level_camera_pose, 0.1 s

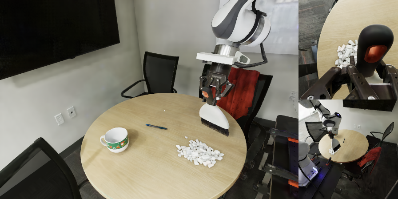R 212 358 581, -33 89 -30, -66 1 75, 39. Camera 640, -5 49 87, 100 10 0
R553589395467589470434501575039

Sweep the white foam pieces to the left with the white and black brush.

R553589396466589469434501575000
